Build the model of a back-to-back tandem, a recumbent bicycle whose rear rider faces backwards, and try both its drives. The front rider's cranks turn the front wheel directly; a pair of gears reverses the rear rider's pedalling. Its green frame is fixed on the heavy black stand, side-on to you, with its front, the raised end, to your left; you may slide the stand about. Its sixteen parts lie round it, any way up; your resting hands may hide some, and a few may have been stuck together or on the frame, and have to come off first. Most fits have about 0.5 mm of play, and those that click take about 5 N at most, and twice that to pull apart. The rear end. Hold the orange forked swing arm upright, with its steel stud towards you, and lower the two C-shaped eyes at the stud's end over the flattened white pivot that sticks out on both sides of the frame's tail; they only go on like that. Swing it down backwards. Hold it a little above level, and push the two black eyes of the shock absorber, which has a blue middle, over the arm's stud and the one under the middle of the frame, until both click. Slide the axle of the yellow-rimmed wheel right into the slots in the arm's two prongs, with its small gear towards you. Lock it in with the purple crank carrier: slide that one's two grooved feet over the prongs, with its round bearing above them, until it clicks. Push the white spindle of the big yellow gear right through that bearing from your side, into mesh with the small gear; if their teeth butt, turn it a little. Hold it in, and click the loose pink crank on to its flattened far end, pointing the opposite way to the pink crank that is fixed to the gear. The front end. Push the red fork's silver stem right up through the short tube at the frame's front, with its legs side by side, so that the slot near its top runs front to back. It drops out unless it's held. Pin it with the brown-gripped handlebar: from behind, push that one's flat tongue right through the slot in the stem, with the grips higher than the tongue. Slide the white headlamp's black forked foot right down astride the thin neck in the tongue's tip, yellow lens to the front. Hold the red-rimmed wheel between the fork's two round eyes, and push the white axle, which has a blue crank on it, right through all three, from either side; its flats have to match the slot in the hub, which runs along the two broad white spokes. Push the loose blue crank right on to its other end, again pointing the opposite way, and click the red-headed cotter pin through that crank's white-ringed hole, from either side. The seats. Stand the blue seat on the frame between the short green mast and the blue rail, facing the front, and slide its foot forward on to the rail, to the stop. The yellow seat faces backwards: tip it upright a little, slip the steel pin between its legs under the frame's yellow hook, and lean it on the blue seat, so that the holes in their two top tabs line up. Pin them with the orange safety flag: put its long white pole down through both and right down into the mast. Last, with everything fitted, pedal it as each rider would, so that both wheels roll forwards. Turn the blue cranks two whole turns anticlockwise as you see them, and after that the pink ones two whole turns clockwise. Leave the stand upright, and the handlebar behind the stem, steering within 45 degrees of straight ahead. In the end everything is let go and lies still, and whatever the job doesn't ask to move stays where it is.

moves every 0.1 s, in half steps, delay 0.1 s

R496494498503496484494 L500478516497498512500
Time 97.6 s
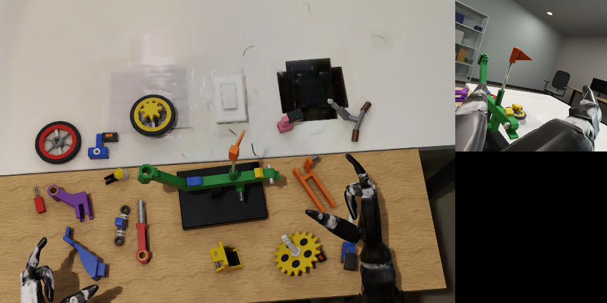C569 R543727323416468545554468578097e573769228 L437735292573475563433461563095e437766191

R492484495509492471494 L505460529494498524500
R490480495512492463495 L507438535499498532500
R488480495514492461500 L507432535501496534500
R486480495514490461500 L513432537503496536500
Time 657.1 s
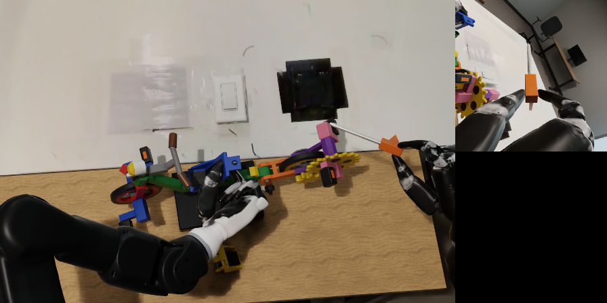C569 R564697327425515565529420552013e635713247 L500729333487503599588547510007e436676291

L482506504500496504498
L483506506500496504498
L483506506500496504498
L483506506500496504498
L484506504
L484506504498496504498
L486506505498496504498
L486506505500496504498
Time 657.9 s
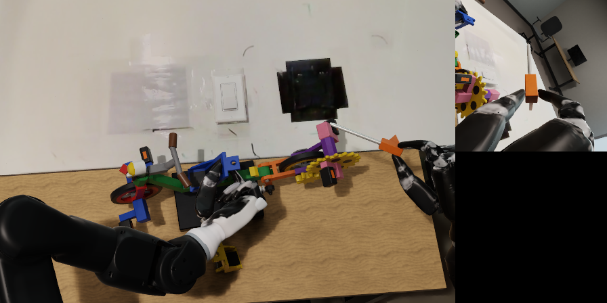C569 R564697327425515565529420552013e635713247 L499729333487503599588547510007e435676291

L486508505500496504498
L486506505500496504498
L486506503
L488506503
L488506503
L488508503
L488506503
L488506503
L488508503
L490508503
L490508503
L490508503
L490508503
L496504500
L504500498500498500498
L508502499
L510502501500498502498
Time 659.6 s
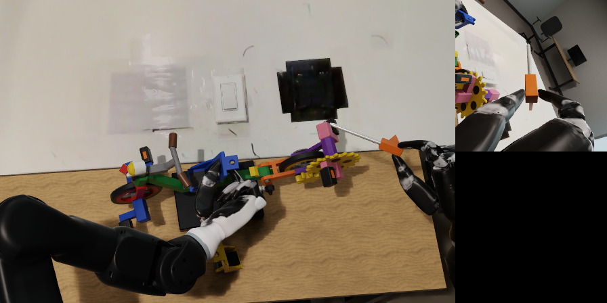C569 R564697327425515565529420552013e635713247 L499729333486503599588547511008e436675291

L514502499
L516500500498500502498
L514500503494502501498
L512500505492502499498
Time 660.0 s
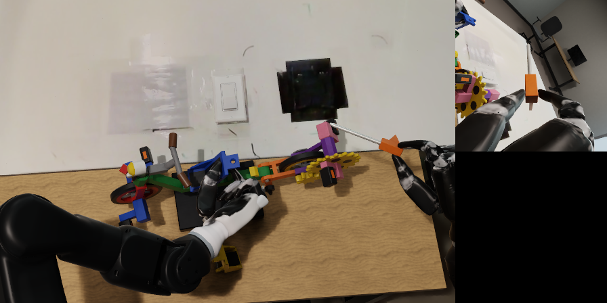C569 R564697327425515565529420552013e635713247 L499729334484503599586549512008e437675291

L511498507494502497498
L511500507494504495498
L510502505500504498498
L508502501504502498498
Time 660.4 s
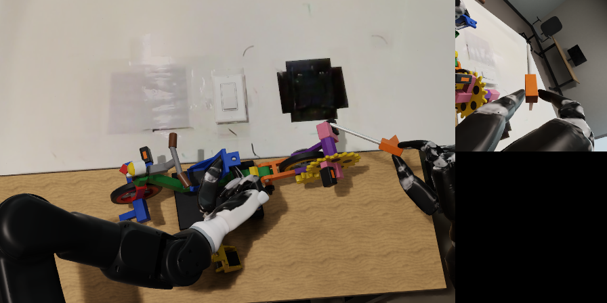C569 R564697327425515565529420552013e635713247 L499729335485507599586549510008e437674291

L511506495506502499498
L513506491508502499498
L513506489508502499498
L513506487506504501498
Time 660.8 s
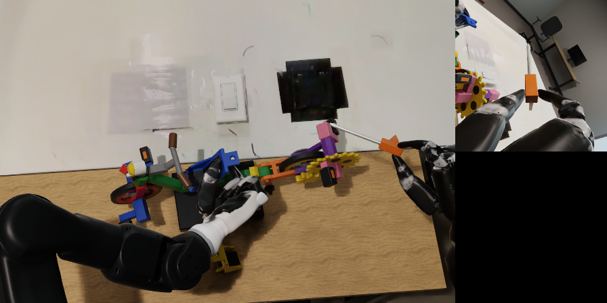C569 R564697327425515565529420552013e635713247 L499729335483502599586549513008e437676292

L513504487504504500498
L513502485506504501498
L515500487500504500498
L515498489496506500498
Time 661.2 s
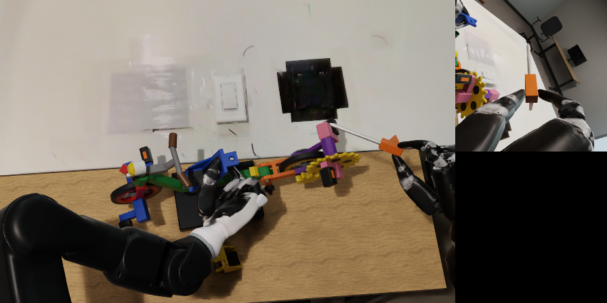C569 R564697327425515565529420552013e635713247 L498729335482497598586548517008e438677292

L515496491492506499498
L517496494490506497498
L513498495494504497498
L508500497496504496498
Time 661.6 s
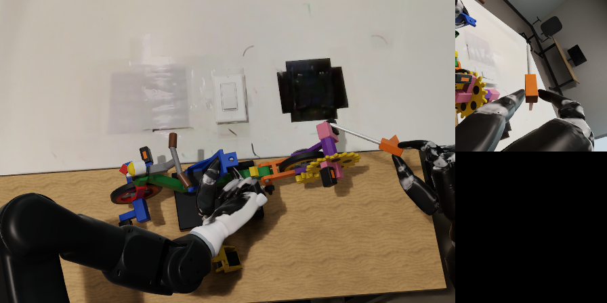C569 R564697327425515565529420552013e635713247 L498729334482501598585550515008e438675292

L510500497498504496498
L512498497
L512500497
L512500497
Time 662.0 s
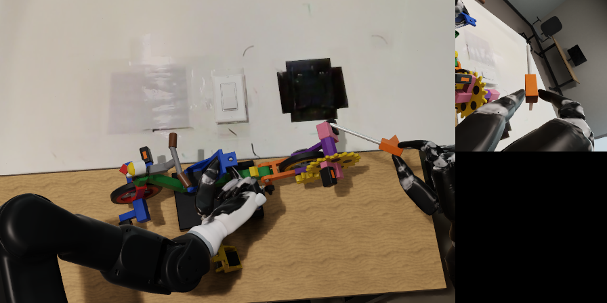C569 R564697327425515565529420552013e635713247 L498729334483502598586550514008e437675292

L512500497
L513500495
L513500495
L510500497
L506498499
L504498498
hold
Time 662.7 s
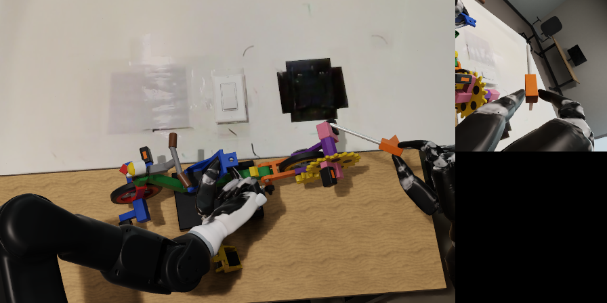C569 R564697327425515565529420552013e635713247 L498729334483502599586550514008e437676291

hold
L496500500
L490500499
L488502499
L484502499
L488502499
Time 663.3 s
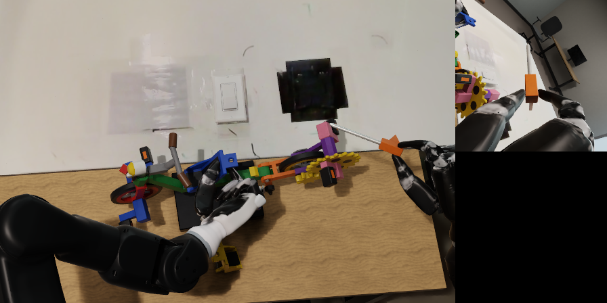C569 R564697327425515565529420552013e635713247 L498729334485502599587548512008e436676291

L490502501
L492502499
L492502499
L492502499
L492502499
L492502499
L494504499
L494504499
L494502499
L494504499
L494504499
L494502499
L498500498
L503496494
L500496498496500502498
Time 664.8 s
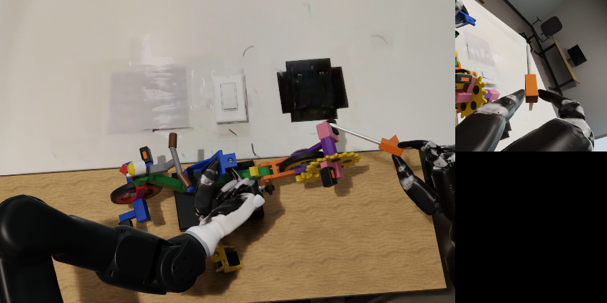C569 R564697327425515565529420552014e635713247 L498729334485502599587548512008e435675291

L500496500494500499498
L500498504492500499498
L499498508494500499498
L497500508
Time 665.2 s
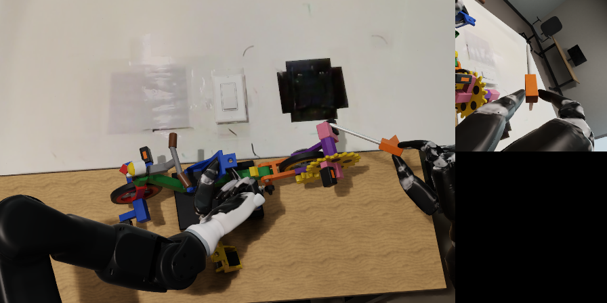C569 R564697327425515565529420552014e635713247 L498729334486507599587549509008e435674291

L497502508504498500498
L500504502506498501498
L500506498508498501498
L500506496508498501498
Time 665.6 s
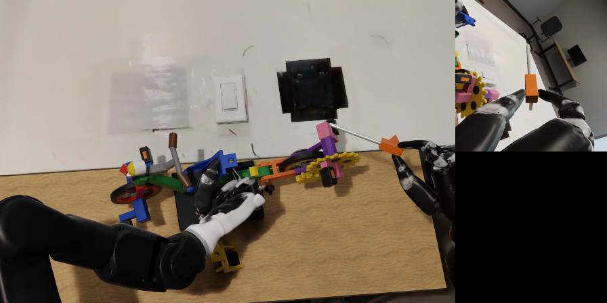C569 R564697327425515565529420552014e635713247 L498729334485504599587548511008e435675291

L501504494508498503498
L501504490508500503498
L501504488506500503498
L501500490
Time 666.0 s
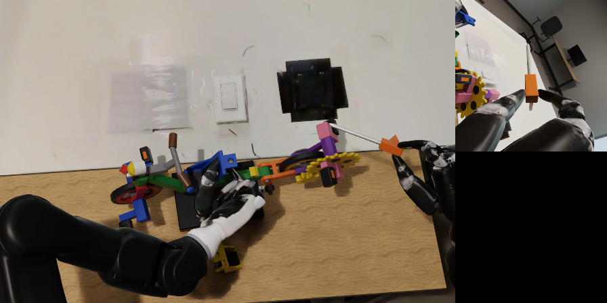C569 R564697327425515565529420552014e635713247 L498729334484498599587548515008e436677292

L501498492496502502498
L500498496492502501498
L500496500490500501498
L496498502
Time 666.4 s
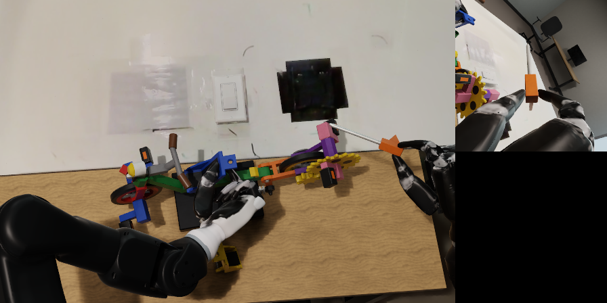C569 R564697327425515565529420552014e635713247 L498729334484501599586549513008e436676291

L490500501
L490500501
L488502503
L482506502
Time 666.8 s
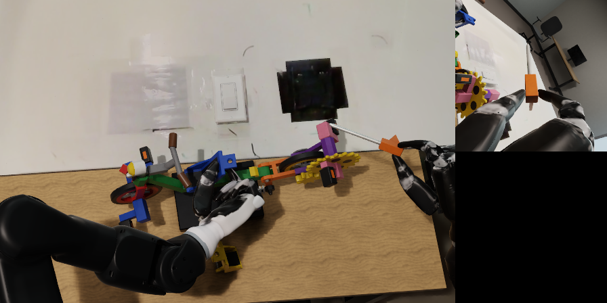C569 R564697327425515565529420552014e635713247 L498729334486503599587548511008e435675291

L482506502
L484504502
L484506502
L484506502e488506497
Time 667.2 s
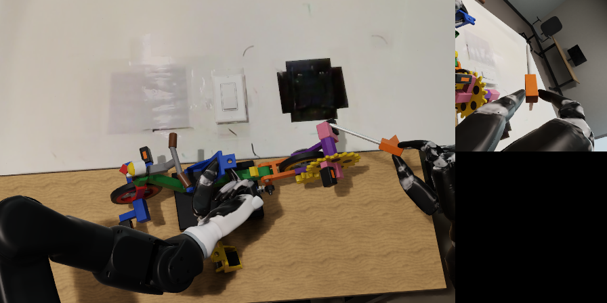C569 R564697327425515565529420552014e635713247 L498729334487503599587548510008e434676291

L484504502
L484506502
L484506502
L484506502
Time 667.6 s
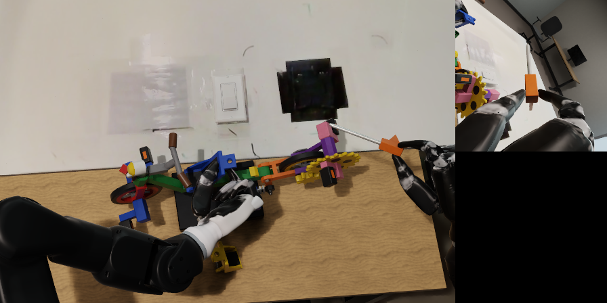C569 R564697327425515565529420552014e635713247 L498729334487503599587548510008e434676291

L484504502
L484506502
L484506502
L484504502
L484504502
L484506502
L492502499
L502496496500496502498
L502496498498496502498
L502496502
L502498504494500499498
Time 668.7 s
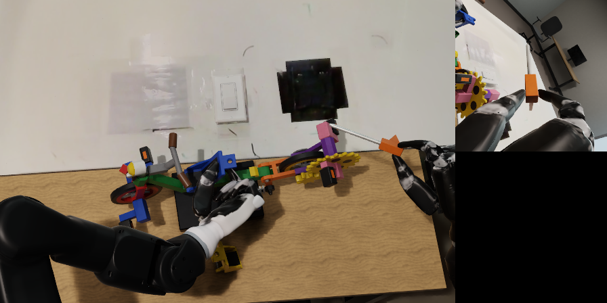C569 R564697327425515565529420552014e635713247 L498729334485504599587548511008e434676291

L499498508492500499498
L497498510
L497500512
L497502508504498500498
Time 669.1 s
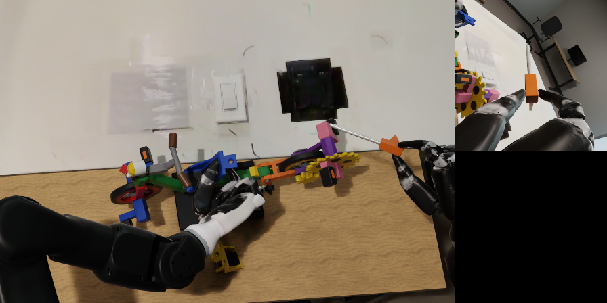C569 R564697327425515565529420552014e635713247 L498729334486507599587548509008e434675291

L498504504506498501498
L498506500508498501498
L500506496508498503498
L501506494508498503498
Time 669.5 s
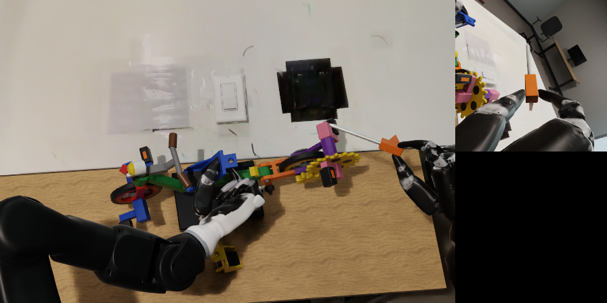C569 R564697327425515565529420552014e635713247 L498729334485503599587548512008e435677291

L501506492508498503498
L501504490506500503498
L501502488
L501500490
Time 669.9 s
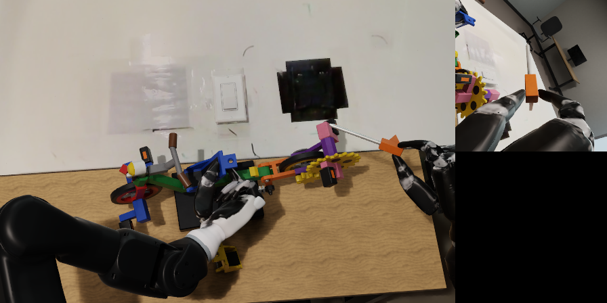C569 R564697327425515565529420552014e635713247 L498729334484498599587548515008e436678292

L501498494494502501498
L500496498492502501498
L500494500492500501498
L494496501
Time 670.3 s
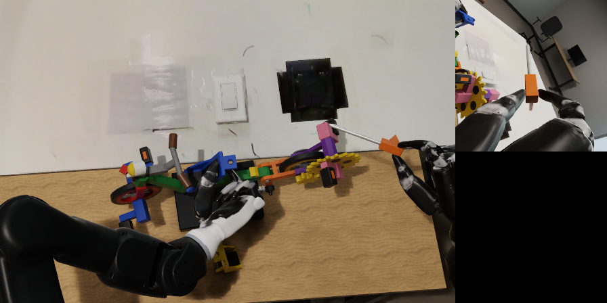C569 R564697327425515565529420552014e635713247 L498729334484502599586549513008e435677291

L490500503
L490500503
L486502503
L482504504
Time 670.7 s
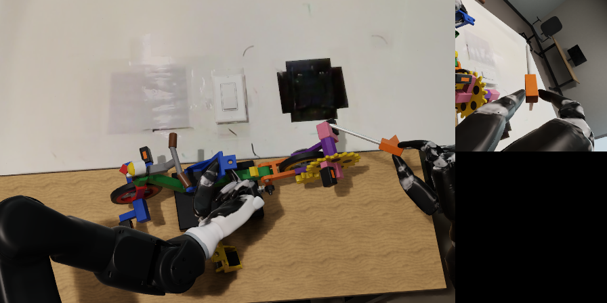C569 R564697327425515565529420552014e635713247 L498729333486503599587549511008e434676291

L481504506
L484504504
L484504504
L484504504
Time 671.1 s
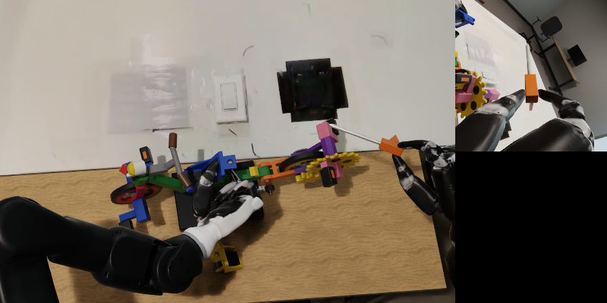C569 R564697327425515565529420552014e635713247 L498729333487503599587548510008e434676291

L484504504
L484504504
L484504504
L484504504
L484504504
L484504504
L484504504
L484504504
L484504504
L484504504
L491502505
L498502504500498502498
L504500502
L508500501
L510500503
L512500505
L511498507
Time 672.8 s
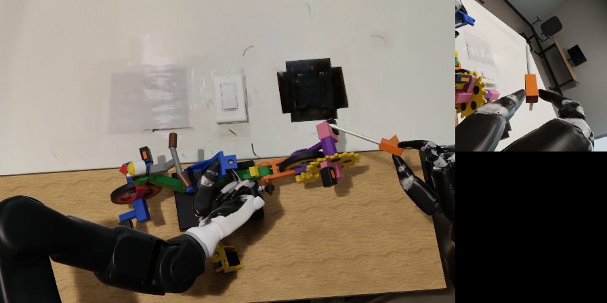C569 R564697327425515565529420552014e635713247 L498729334486503599587549511008e435676291

L514498505502498502498
L512496505
L510496503
L508494503
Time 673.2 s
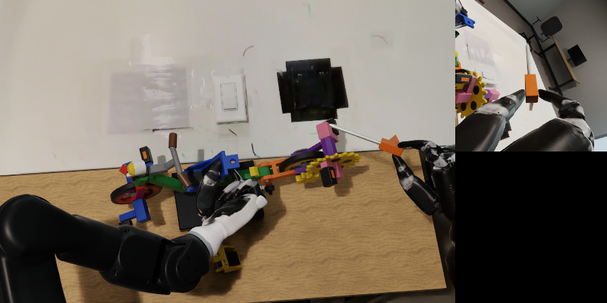C569 R564697327425515565529420552014e635713247 L499730334485503599586550512008e436676291

L508494503
L508494503
L508494503
L506496503
L504498502
hold
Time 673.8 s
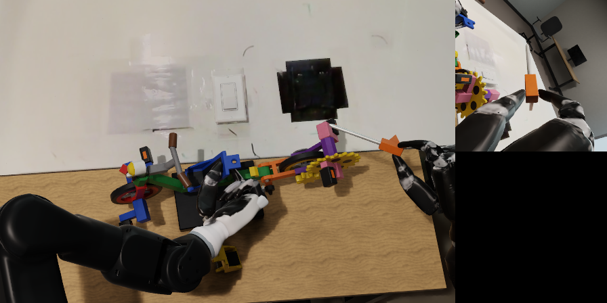C569 R564697327425515565529420552014e635713247 L499730334485503599586550512008e437676292

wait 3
L500500502500498502498
L500502502500496504498
L496502500
L494502497498498504498
L488502497
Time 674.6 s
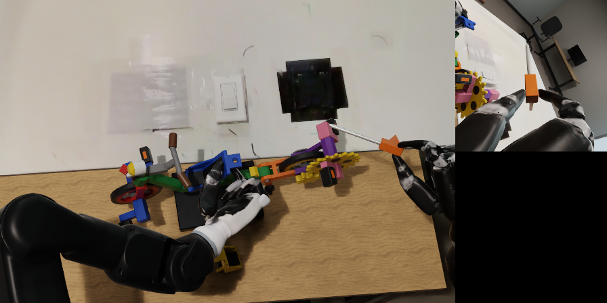C569 R564697327425515565529420552014e635713247 L499730334483503599585551513008e438676292

L486502497
L486502497
L486504497
L490504497
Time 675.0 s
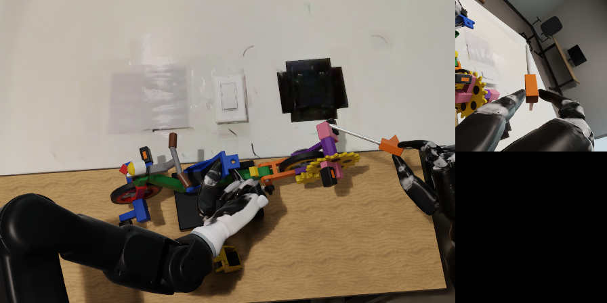C569 R564697327425515565529420552014e635713247 L498730334483503598585552513008e438676292

L492502499e504492500
L496502498e504490500
L494504499
L496504500
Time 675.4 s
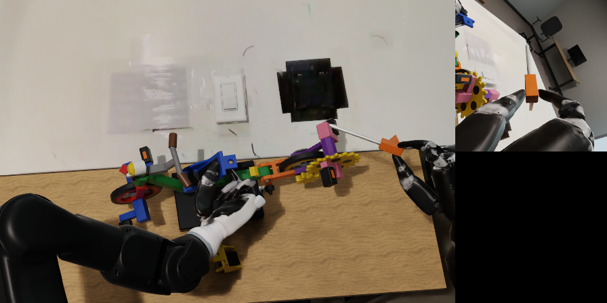C569 R564697327425515565529420552014e635713247 L498730334483503599585552513008e437675292

L496502500
L496504500
L496502500
hold
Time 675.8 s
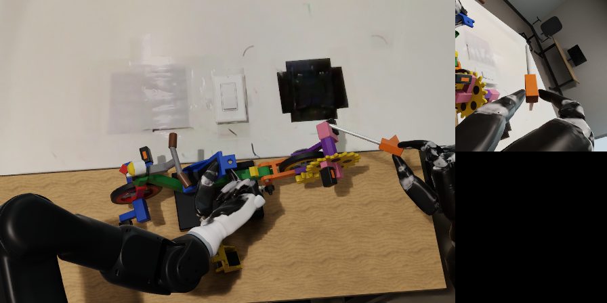C569 R564697327425515565529420552014e635713247 L497730334483503598584552513008e437675291

hold
L498502498
L496502498
L494502499
L494500497
L496498500
L498500500
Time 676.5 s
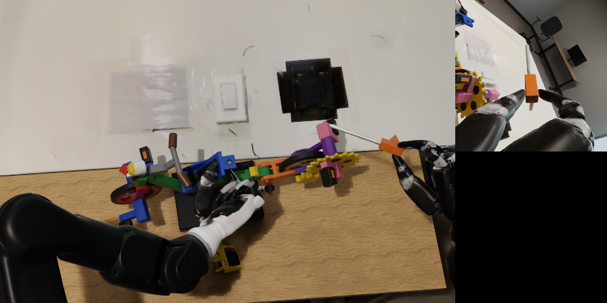C569 R564697327425515565529420552014e635713247 L497730334483503598584552513008e437675291

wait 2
L502496500
L506494503502500498498
L506494503502500498529
L506496501500500498529
L504496500500500498515
L506494503502502498505
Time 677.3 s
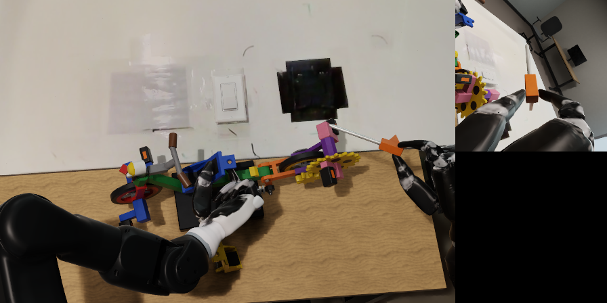C569 R564697327425515565529420552014e635713247 L497731334483503598584552513023e437675291

L506494501
L504494502
L504496500
L504496500
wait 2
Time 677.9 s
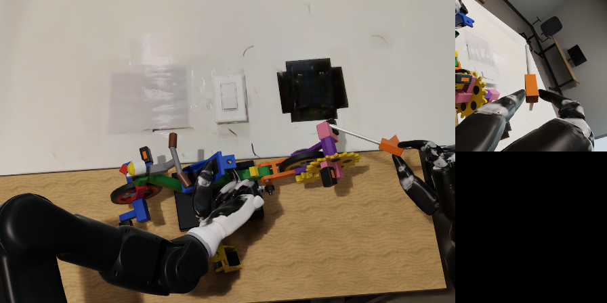C569 R564697327425515565529420552014e635713247 L497730334483503599584552513024e437675291

hold
L505500472
L511500445
L514504439486502495500
L515508443475504490500
L510500455471502483500
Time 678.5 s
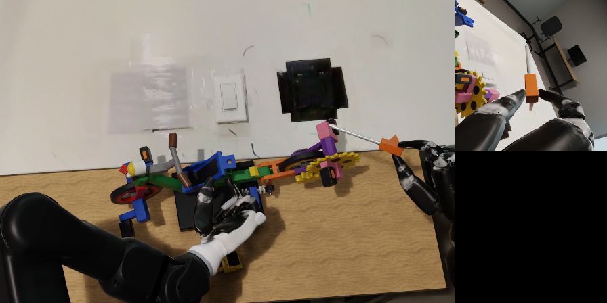C569 R564697327425515565529420552014e635713247 L498731325483508598585551511024e438675292

L508498461468500479500
L505494466468498477505
L505490470470498475505e457500486
L505488472470498475500e455504486
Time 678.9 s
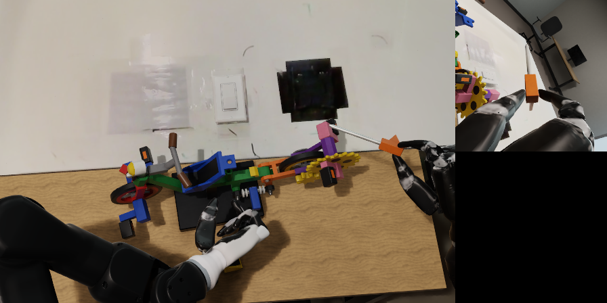C569 R564697327425515565529420552014e635713247 L500731316487534593592538499026e432674290

L504488474470496473500
L502492476470494473500
L502494476470492475500
L500494480470492475500
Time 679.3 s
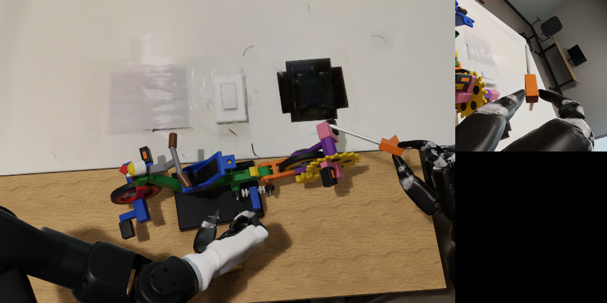C569 R564697327425515565529420552014e635713247 L501730311491553584597523496026e425674287

L502492482470492473500e455530484
L497492486470490473500e453540484
L497496486470490473500
Re502490504 L495498489470490475505
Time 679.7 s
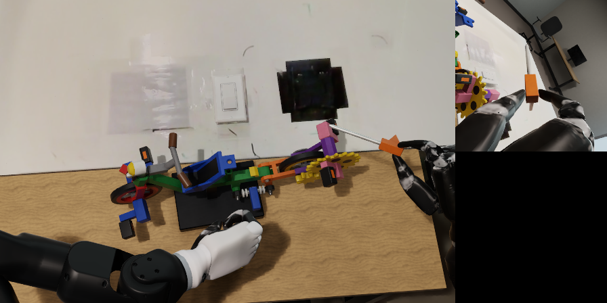C569 R564697327425515565529420552014e635713247 L502729306499571570600504497026e418678285

Re502488504 L495496489470488475505
L493494493470488473500e462540478
R502494502 L493496493470488473500e462548478
R500498502 L491500493468488475500
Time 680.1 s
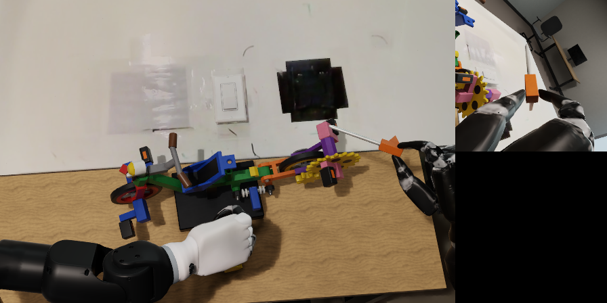C569 R564698327425515565529420552014e636712247 L502728304510585552599484506028e411684281

R500500500 L493498491470490475500
L491496493472490475500
L491498493470488475500e470544475
L491498493470488475500e472548473
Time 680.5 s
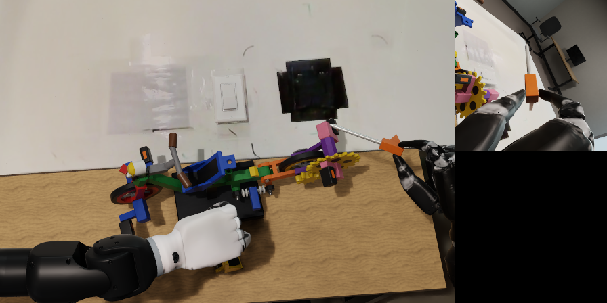C569 R564697327425515565529420552014e636712247 L501727301522591534594470517028e405691276

L491498491468490473500
L491498493470490473505
L488498495470490475505
R490496497509496495493 L491498493472492477500
